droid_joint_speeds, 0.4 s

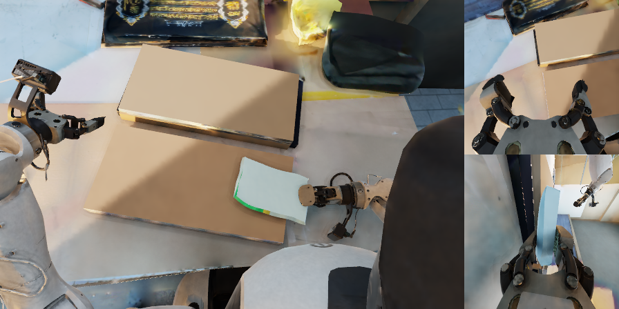R joints -84 -42 65 -95 -146 12 -65, 287 -104 64, 0 99 -14, 0 14 99, 27. L joints 77 -49 -124 -107 24 -29 -80, 457 454 268, 77 -28 -58, -36 -93 -3, 120. Camera 100 194 868, 37 -13 -92, -6 -99 11

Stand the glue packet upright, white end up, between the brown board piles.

[-0.02, 0.15, 0.12, -0.40, 0.13, -0.45, 0.20, 1.00, 0.00, 0.00, 0.00, 0.00, 0.00, 0.00, 0.00, 0.00]
